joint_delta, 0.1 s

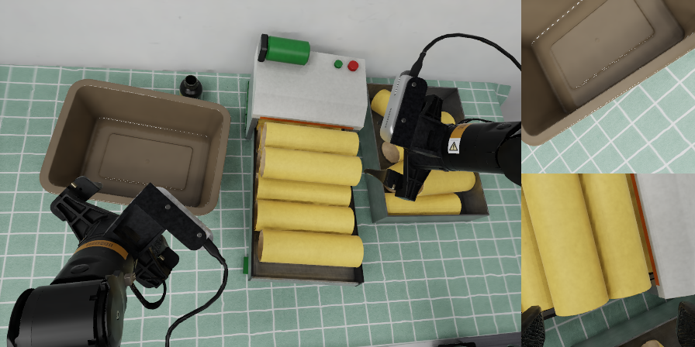R joints 32 95 -93 2 64 -44, 357 -79 251, 38 25 -89, 90 -32 29, 74. L joints 2 60 -54 -6 57 50, 266 289 234, 53 -1 -85, -61 -70 -37, 99. Camera 156 206 733, 31 -19 -93, -7 -98 17

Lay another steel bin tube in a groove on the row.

R468514490476516519501 L500500500500500500501
